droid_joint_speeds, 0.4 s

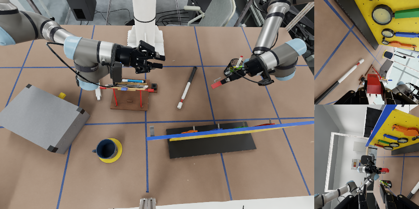R joints 39 -46 77 8 117 106, 476 59 367, 7 98 -17, 11 -18 -98, 38. L joints -56 -98 -79 -200 -132 226, 468 379 208, 19 -83 -53, 49 -39 78, 35. Camera 849 3 804, -41 7 -91, 6 100 5

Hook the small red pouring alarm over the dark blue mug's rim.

[0.00, 0.00, 0.01, -0.02, -0.01, -0.01, 0.57, 0.09, -0.58, 0.39, -0.78, 0.17, -1.54, 1.00]
